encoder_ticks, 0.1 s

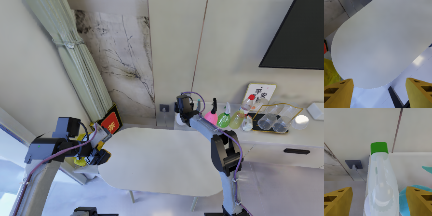R joints 22 126 102 -9 24 14, 593 -149 170, 86 -10 -50, -11 -99 1, 62. L joints -1 67 81 -79 24 39, 233 237 283, 39 -42 -82, -73 -69 0, 61. Camera -65 -14 867, 67 0 -74, -1 -100 -1
2296,3476,3204,1947,2322,2209,62,2034,2805,2970,1154,2321,2496,61

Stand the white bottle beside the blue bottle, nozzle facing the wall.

2296,3415,3229,1868,2318,2205,63,2034,2805,2970,1154,2321,2496,62
